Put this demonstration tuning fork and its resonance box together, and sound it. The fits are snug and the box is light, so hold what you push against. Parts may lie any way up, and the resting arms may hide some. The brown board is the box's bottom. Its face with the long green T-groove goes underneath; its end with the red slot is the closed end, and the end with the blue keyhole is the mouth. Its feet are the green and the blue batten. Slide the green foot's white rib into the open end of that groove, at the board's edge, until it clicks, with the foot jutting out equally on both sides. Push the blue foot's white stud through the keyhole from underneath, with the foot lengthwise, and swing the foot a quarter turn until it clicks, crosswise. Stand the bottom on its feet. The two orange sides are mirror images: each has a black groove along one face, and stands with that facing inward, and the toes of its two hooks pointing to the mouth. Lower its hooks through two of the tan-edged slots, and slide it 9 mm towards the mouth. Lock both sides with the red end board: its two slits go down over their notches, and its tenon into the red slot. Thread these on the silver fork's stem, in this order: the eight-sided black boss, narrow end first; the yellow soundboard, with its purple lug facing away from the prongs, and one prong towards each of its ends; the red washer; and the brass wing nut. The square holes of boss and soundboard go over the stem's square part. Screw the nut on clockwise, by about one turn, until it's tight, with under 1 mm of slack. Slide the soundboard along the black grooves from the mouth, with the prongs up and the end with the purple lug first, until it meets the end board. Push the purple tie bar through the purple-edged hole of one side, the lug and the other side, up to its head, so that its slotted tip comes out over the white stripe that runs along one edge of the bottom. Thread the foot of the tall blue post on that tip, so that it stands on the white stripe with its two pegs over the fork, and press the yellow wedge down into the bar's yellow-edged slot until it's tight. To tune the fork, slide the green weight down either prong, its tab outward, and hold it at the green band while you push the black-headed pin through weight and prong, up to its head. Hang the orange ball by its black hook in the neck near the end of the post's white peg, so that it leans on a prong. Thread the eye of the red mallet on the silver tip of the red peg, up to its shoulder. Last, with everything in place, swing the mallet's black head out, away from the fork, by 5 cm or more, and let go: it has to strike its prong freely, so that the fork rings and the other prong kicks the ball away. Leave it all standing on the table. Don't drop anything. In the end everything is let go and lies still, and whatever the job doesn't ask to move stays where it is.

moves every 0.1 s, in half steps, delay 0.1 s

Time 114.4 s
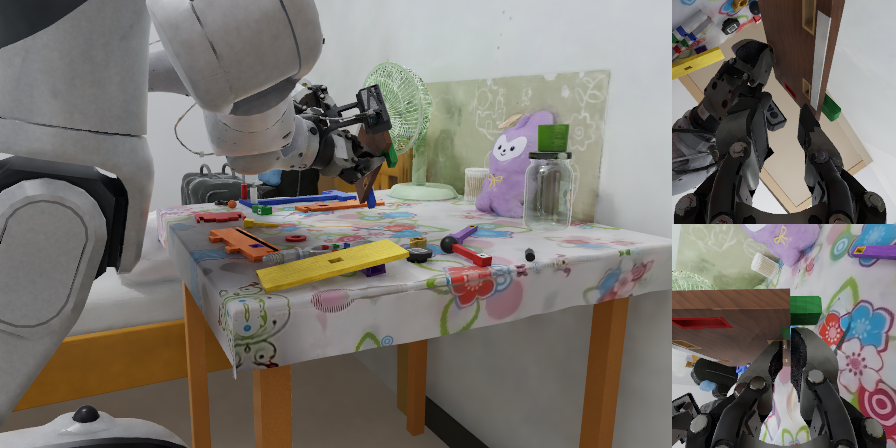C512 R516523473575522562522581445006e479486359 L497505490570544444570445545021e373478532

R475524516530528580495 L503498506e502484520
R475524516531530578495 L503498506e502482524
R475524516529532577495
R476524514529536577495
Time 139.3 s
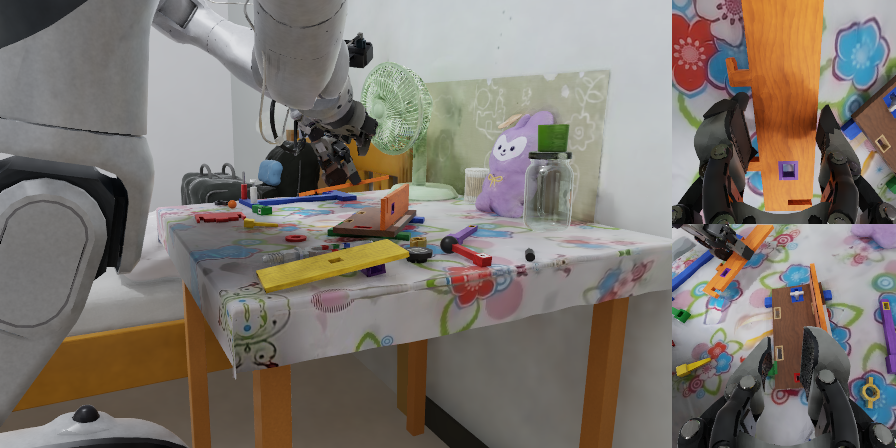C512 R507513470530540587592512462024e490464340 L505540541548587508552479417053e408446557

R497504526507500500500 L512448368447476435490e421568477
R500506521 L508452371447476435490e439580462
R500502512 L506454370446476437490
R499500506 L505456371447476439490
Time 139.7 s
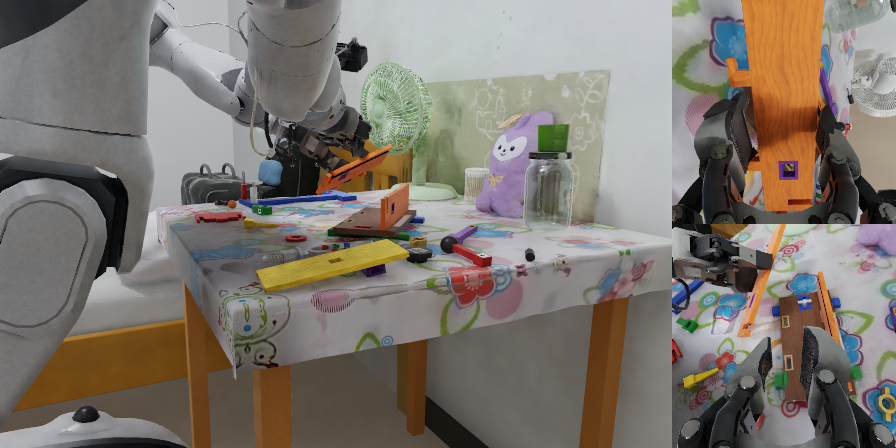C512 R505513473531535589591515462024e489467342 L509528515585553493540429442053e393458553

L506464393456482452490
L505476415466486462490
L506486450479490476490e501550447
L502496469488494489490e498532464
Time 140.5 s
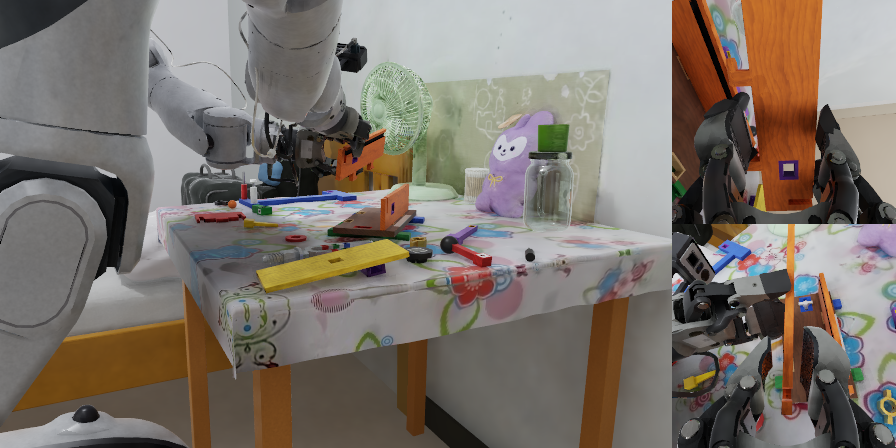C512 R505513474531534589592515462024e489468343 L511518489599510497509403479052e392478536

L503498502
L503498502
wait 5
R506504513499502502500
R512510528497502505500
R516512540497502505500
R519512543
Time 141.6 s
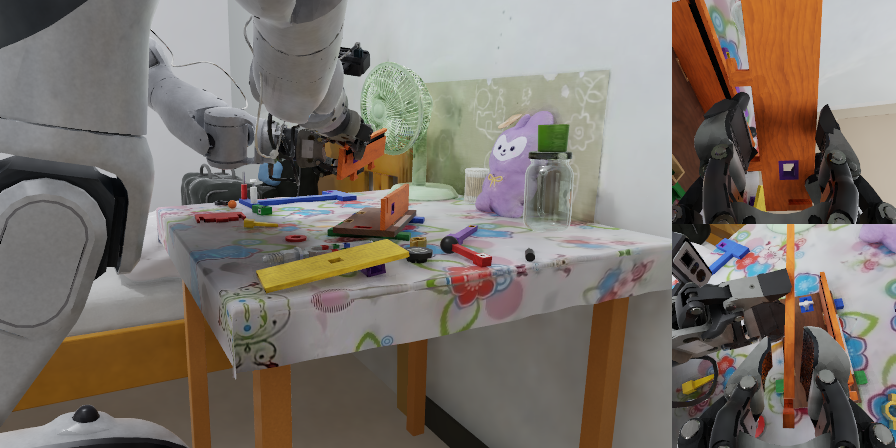C512 R507515478531536588591516462024e489469346 L511518490599510497509403479052e392478536

R512508530
R507504516
R503502506499502502476
R502500504499502502476
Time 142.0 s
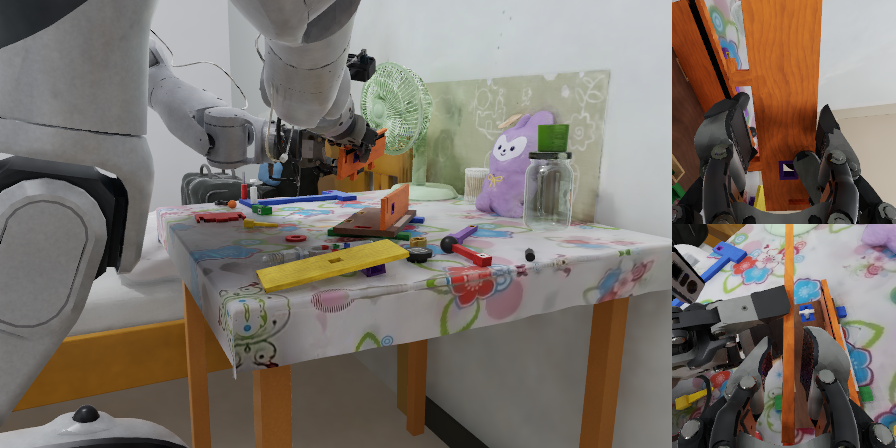C512 R509516482531536588591516461024e490472351 L511518490600510497509403479052e392478536

R502498501499500502488
R500498500500500500492
R500498500500500500492
R500498500500500500492
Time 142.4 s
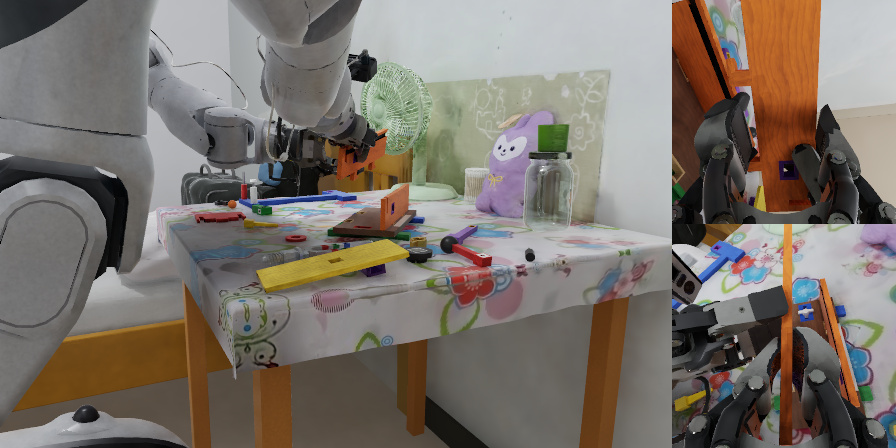C512 R509517483532537587590516460008e491472351 L511518490600510497509403479052e392478536

L498500499500500500514
L500500500500500500511
L498500499500500500509
hold
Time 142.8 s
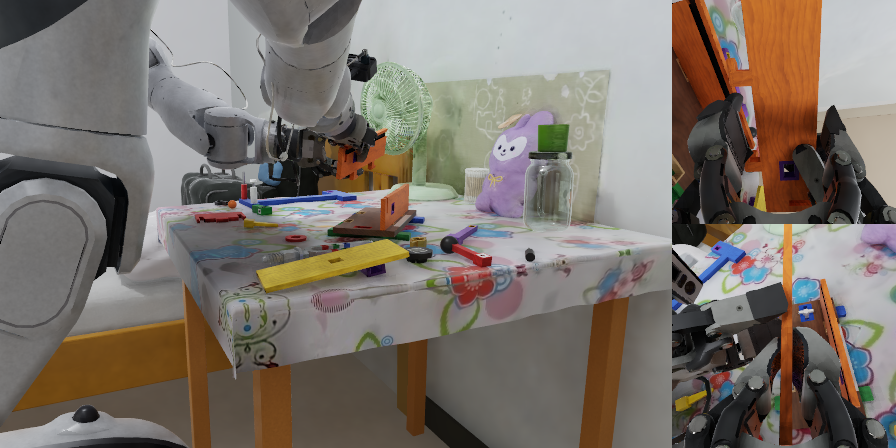C512 R509517483531537587590516460008e491472351 L511518490600510497509403479061e392478537

L477494500
L458490501501502498500
R496510502497498498492 L465474501507512500460
R493520505493494496492 L483454502513518498460
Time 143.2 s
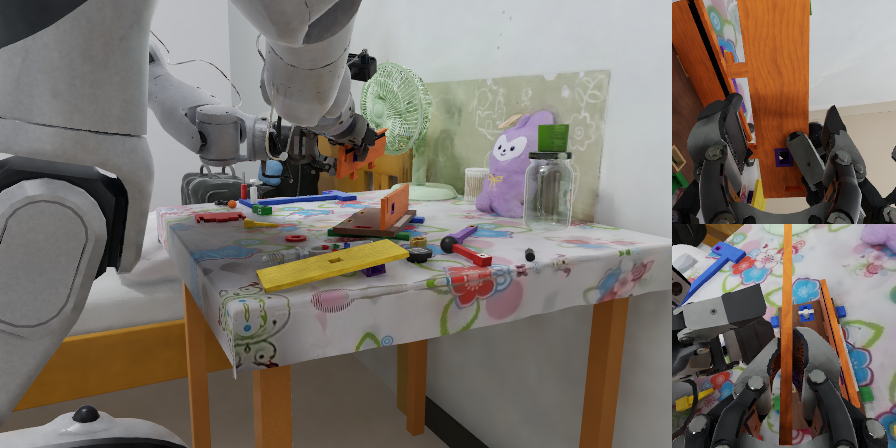C512 R509517483531537587591516461008e491472352 L507516490599509495508403478056e390475539

R487546511483490490492 L505418507525534496460
R481564517474486485492 L514404508536548498470
R481566517477488487492 L523420520550554501482e500414560
R488560514484494491492 L525450521560558507500e512424546
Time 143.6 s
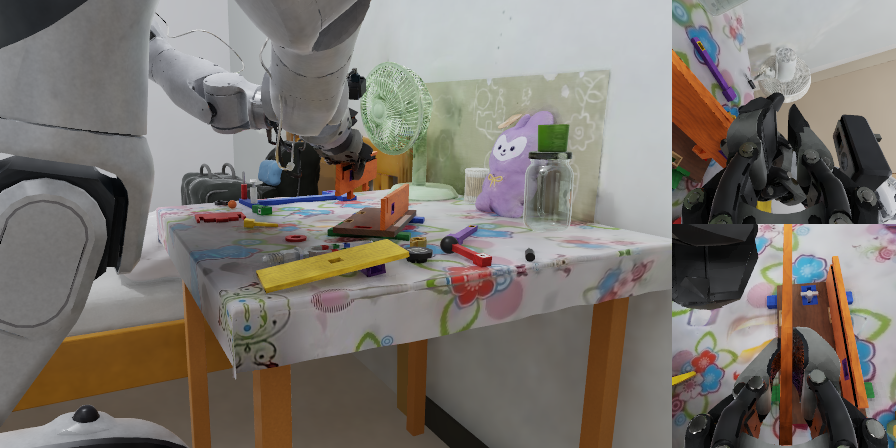C512 R506527485528547584594504466008e492473356 L507502489594513469498410457002e388462550

R493546508493498496492 L527484525565554519500
R495530504 L531504530568546526500
R497516501 L532516525567538536500
R496508500 L531522522567530544500
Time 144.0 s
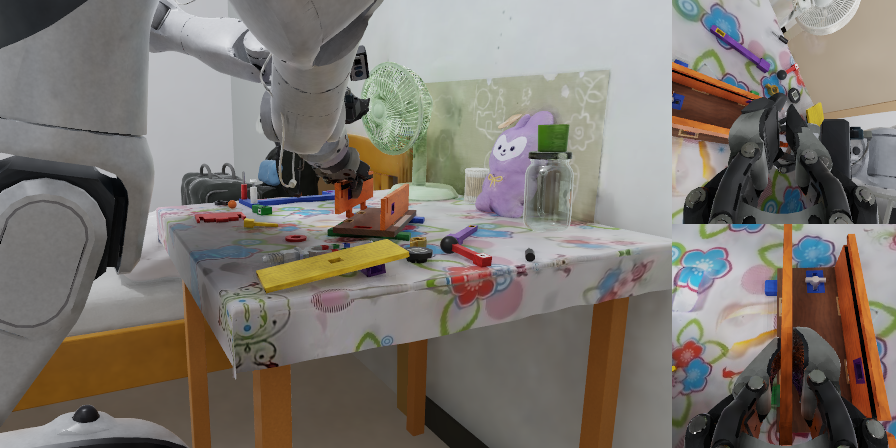C512 R505534486529550582595499467008e492475360 L511503493571550450490437423000e397450556

R496502502 L534528517563520550500
R496502502 L534538517561512558500e653478455
R497502501 L531570514553504561500e656490426
L531600514545494558500
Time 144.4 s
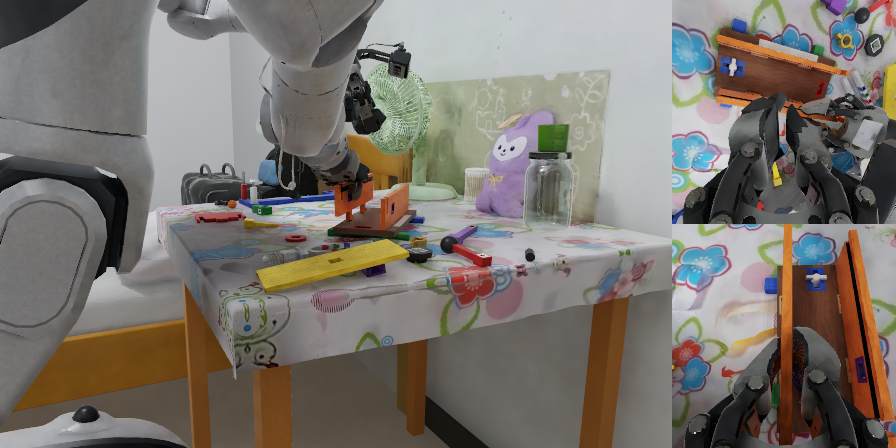C512 R505535486529550582595499467008e492475360 L516512498535590475496475403000e423445550

L519620511535490548500
L515618511526490536500
L506602510516492525500
L500586507509494517500
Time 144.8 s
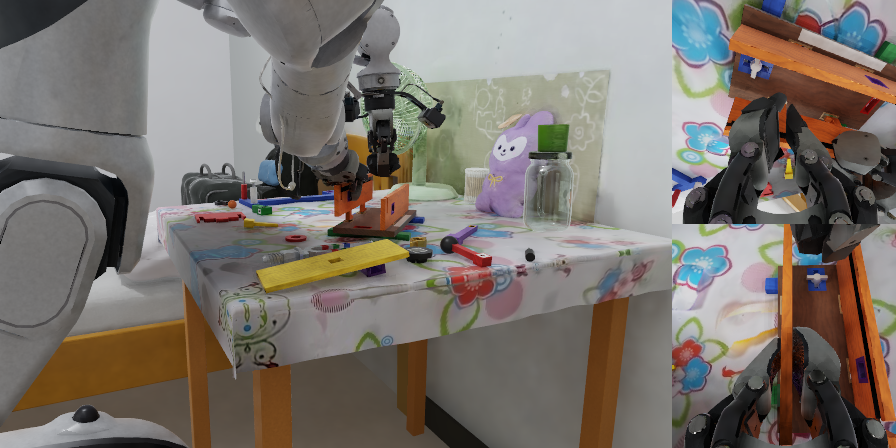C512 R505535486528550582595500467008e492475360 L520534500506600497506497400000e446447531

L500564504505496507500
L496554502
L496534502
L496518502
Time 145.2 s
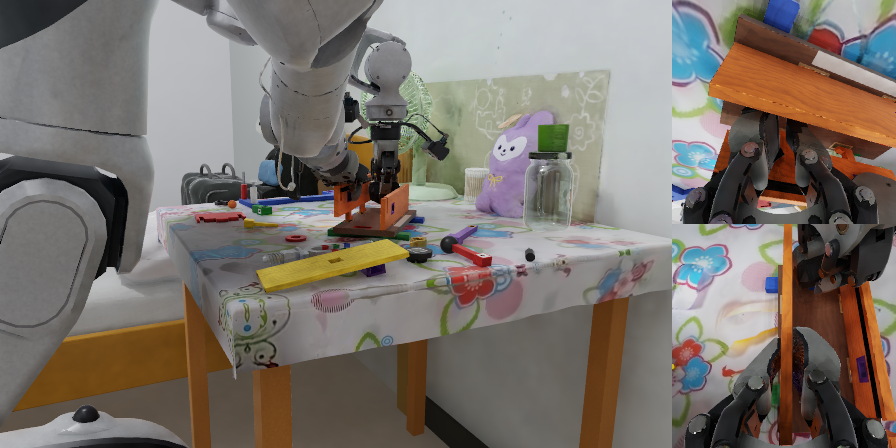C512 R505535486528550582595500467008e492475360 L520545501501600500509500400000e450452521

L499506502
L497504501
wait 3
L499504502
hold
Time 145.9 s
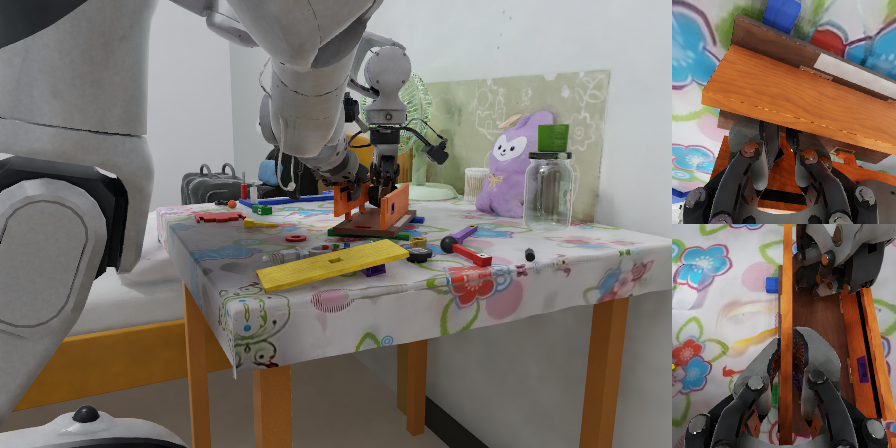C512 R505535486528550582595500468008e492475360 L520547501501600500509500400000e450453520

hold
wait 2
R499500502500498500492
R499502502500496500492
R502504501
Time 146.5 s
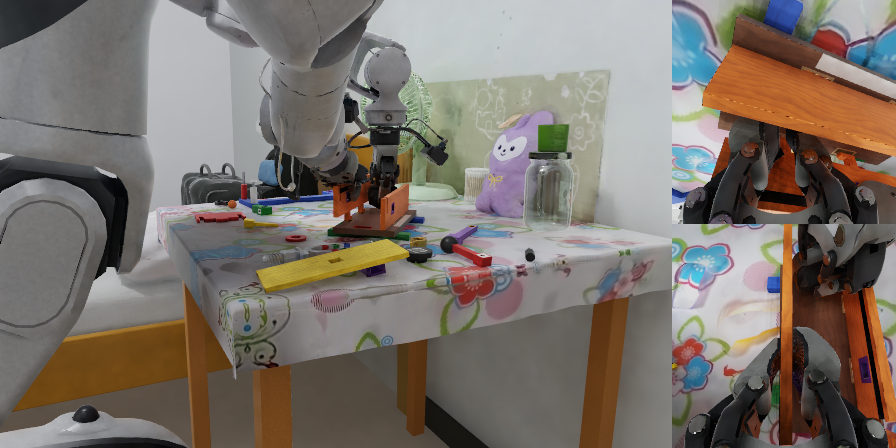C512 R504536486527550582595500469008e492475360 L520547501501600501509500400000e450453520

R504504500
R502504501
R500504500
R500504500
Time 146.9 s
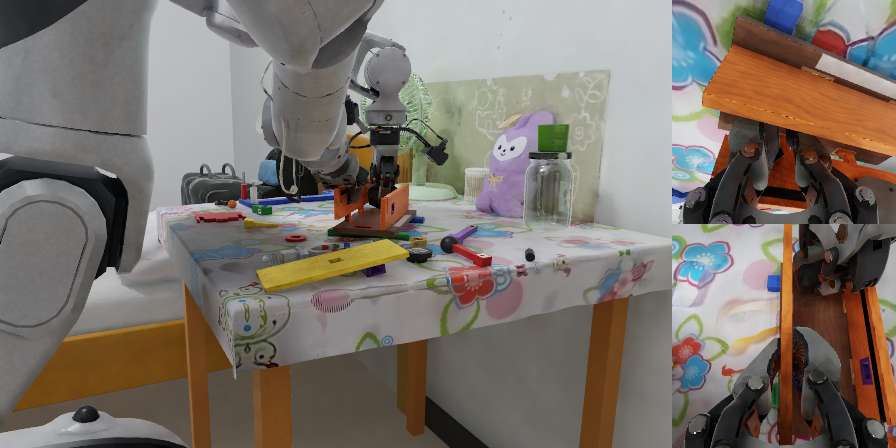C512 R505536486527550583595500469008e492476360 L520547501501600501509501400000e450453520

hold
hold
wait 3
R500506500 L500504500
R500510500 L500508500
